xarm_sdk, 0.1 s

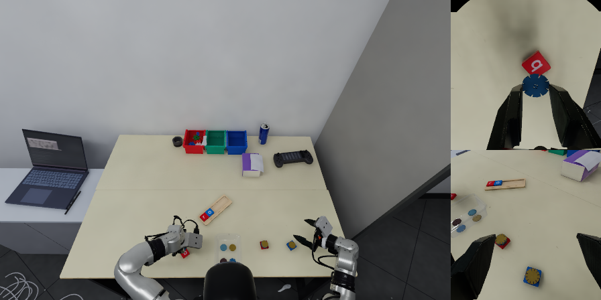R 289 -289 157, 60 68 -41, 71 -69 -11, 84. L 261 183 70, 4 0 -100, -100 6 -4, 27. Camera -48 17 1029, 65 -2 -76, -3 -100 0
right.set_servo_cartesian([289.4, -289.0, 157.4, -165.3, -64.6, 32.4])
right.set_gripper_position(850)
left.set_servo_cartesian([260.8, 182.8, 69.8, -177.5, -0.1, -93.6])
left.set_gripper_position(274)

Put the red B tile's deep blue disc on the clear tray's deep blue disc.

right.set_servo_cartesian([289.5, -289.0, 157.5, -165.4, -64.6, 32.4])
left.set_servo_cartesian([261.4, 180.3, 71.5, -177.6, -0.2, -93.4])
left.set_gripper_position(227)
